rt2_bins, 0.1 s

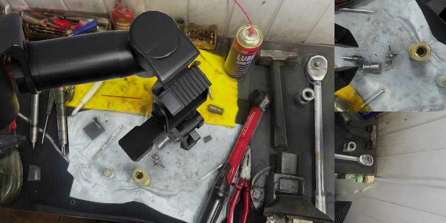R 487 -333 199, 79 21 -58, 27 -96 2, 103. L 362 23 46, -4 -4 -100, 51 86 -5, 35. Camera 173 -10 848, 28 9 -95, 31 -95 0

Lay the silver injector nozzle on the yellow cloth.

0 128 128 128 128 128 128 0 130 128 126 131 125 123 170
